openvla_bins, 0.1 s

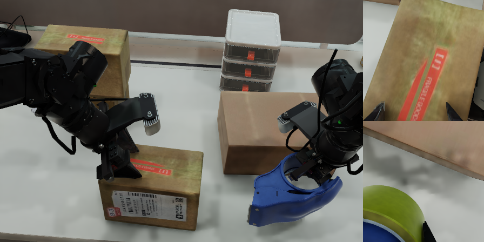R 242 90 672, -1 51 86, 86 -43 26, 21. L -84 70 648, 53 55 65, 18 67 -72, 56. Camera 623, 3 -73 -69

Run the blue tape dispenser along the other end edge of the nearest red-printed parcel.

128 134 132 121 127 132 0 128 129 128 128 127 129 167
